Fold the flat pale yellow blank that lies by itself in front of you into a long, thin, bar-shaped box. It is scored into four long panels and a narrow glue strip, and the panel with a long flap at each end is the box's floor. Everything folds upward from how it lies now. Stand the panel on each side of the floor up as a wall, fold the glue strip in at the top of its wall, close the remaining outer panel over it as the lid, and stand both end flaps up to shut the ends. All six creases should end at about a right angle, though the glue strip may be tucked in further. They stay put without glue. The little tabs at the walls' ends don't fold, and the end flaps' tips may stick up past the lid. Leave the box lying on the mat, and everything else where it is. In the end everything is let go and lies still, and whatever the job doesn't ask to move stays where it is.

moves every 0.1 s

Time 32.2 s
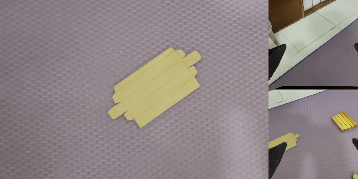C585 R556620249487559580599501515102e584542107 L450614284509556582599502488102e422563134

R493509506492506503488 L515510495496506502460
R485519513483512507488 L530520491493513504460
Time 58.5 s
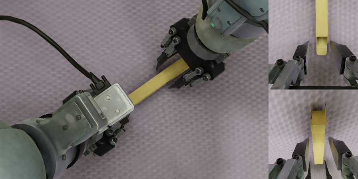C585 R515669270465590475558500419033e581565216 L499669259536589527559501419033e403543224

Re503497504 L498498495
R502500501 L498499495
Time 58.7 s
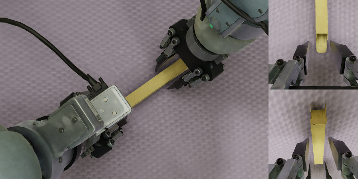C585 R515669270466591475559500419033e581564217 L498669259536589527559501419033e403543224

L496499494
L496499493
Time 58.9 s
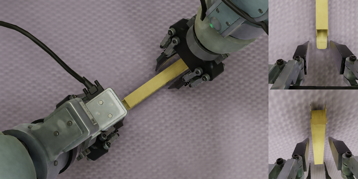C585 R515669270466591475559500419033e581564217 L497670258536589527559501419033e402543223

L499498496
L503498497
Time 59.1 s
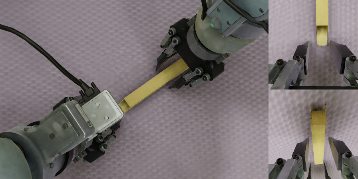C585 R515669270466591475558500419033e581564217 L496670257536589527559501419033e401543223

L504498499
L504498499
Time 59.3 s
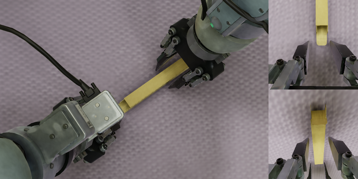C585 R515669270466591475558500419033e582564217 L496670257536589527559501419033e401543223

L504497499
L504497499
L503498499
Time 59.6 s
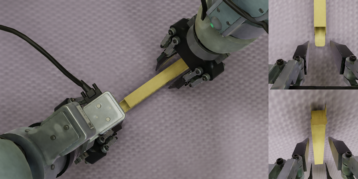C585 R515669270466591475558500419033e582564217 L497669257536589527559501419033e401543223

hold
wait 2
R500503500500500500495 L500503500500500500495
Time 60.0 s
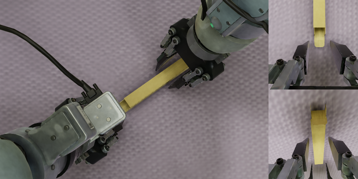C585 R515669270466591475558500419033e581564217 L497669257537589527559500419032e401543223

R501506500500500500495 L500507500500501500495
R501506499500500500493 L500508500500501500492
